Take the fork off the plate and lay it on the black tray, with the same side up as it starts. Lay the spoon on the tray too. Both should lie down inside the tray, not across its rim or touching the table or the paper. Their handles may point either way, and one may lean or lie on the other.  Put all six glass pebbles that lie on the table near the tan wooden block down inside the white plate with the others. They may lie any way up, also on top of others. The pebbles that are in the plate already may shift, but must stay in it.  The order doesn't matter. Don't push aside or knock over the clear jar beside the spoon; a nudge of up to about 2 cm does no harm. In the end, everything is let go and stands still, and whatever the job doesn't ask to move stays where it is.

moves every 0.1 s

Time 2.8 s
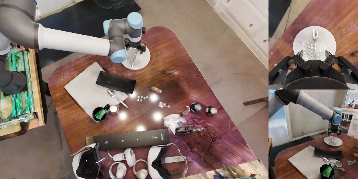C574 R503719376500600500595500470085

R501508503
R499505502
R499504501
R498503501
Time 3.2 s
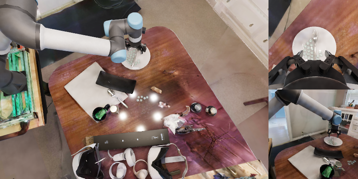C574 R504720376501600500596500471085

R498503500
R498502500
hold
hold
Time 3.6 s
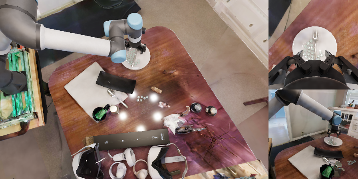C574 R503720377500600500596500472085

hold
hold
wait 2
R502502498500501500460
R502505497500502500460
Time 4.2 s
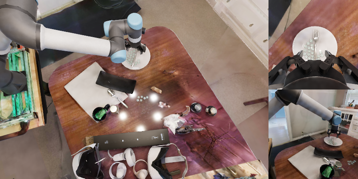C574 R503721376500600500596500472085

R503508496500502500460
R504509495
R504510494500502500460
R504509494500502500466
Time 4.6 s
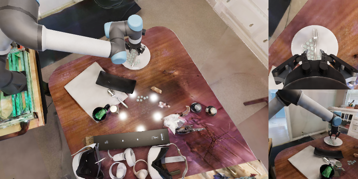C574 R503723376500600500595500470046

R504508494500502500479
R504506495500502500480
R504506496500501500490
R503506497
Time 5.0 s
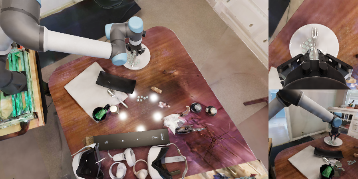C574 R504725375499600500595501469025

R503506498
R502505499
R502505499
R502504499
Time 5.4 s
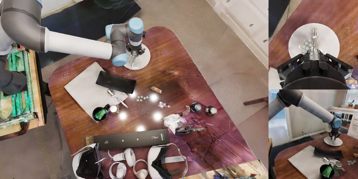C574 R504726375499600500595501469025

R502504499
R502504499
R502505499
R501505499
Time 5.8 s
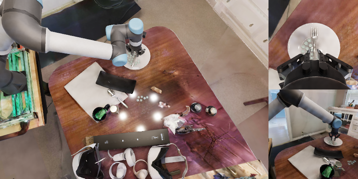C574 R504727375499600500595501469025

R501505499
R501504499
R501504499
R501505499
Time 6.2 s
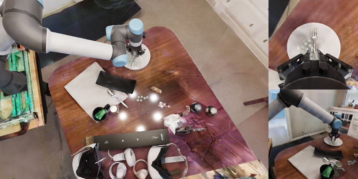C574 R504728375500600500595501469025

R501505499
R501505499
R501504499
R501503499
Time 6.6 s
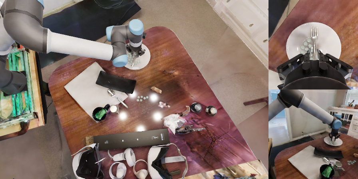C574 R504729375499600500595501469025

R501502499
hold
hold
hold
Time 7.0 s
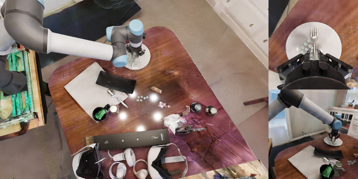C574 R504729375499600500595501469025

hold
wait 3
R500499500500500500475
R500499500500500500475
R500499500500500500475
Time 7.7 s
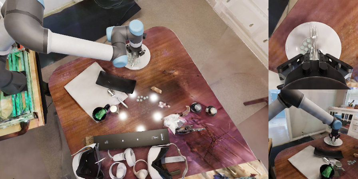C574 R504729374500600500595501469019

hold
R500499500500500500487
R499499500500500500488
R499499500500500500488
R499499500500500500488
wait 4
R500494500
R501488500
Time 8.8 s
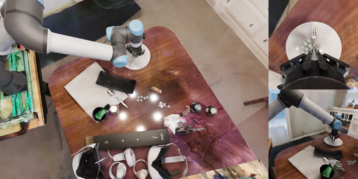C574 R504729374499600500595501469012

R501482500
R501478500
R501475500
R501479500
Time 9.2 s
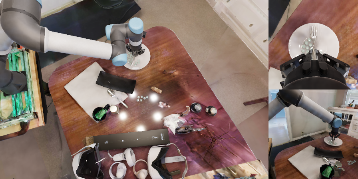C574 R504725374499600500595501469012

R502484500
R502490500
R502494500
R502496500
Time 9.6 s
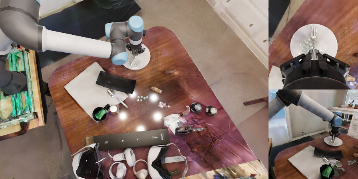C574 R504723374499600500595501469012

R502497500
R502497500
R502498500
hold
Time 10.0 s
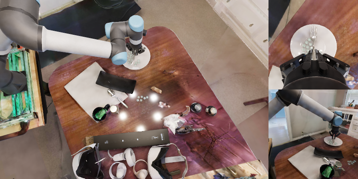C574 R504722374500600500595501469012

hold
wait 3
R498501498500502500490
R497501494500506500490
R494501486500512500490
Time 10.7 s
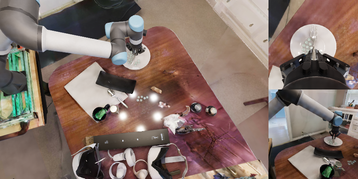C574 R504722374500600500594500467012

R490500477500520500490
R486500468500528500490
R481499459500535500490
R476499452500542500490
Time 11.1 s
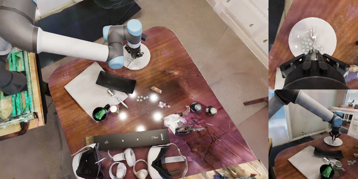C574 R501721367500600500586500448012

R471499447500547500490
R467500444500552500490
R463500442500555500490
R459500442500556500490
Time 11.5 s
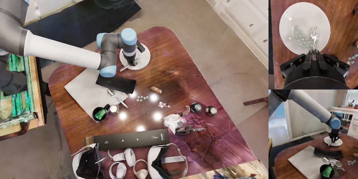C574 R494721354500600500557500418012

R456501443500557500490
R454501446500556500490
R454501450500554500490
R455501455500550500490
